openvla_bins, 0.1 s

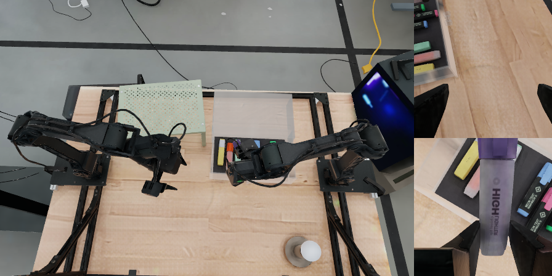R 138 94 912, -15 7 99, 90 -42 16, 24. L -88 115 828, 59 50 64, -32 87 -38, 78. Camera 1032, -1 -40 -91

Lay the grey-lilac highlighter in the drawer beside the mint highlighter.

130 126 139 120 140 150 0 128 128 128 128 128 128 254
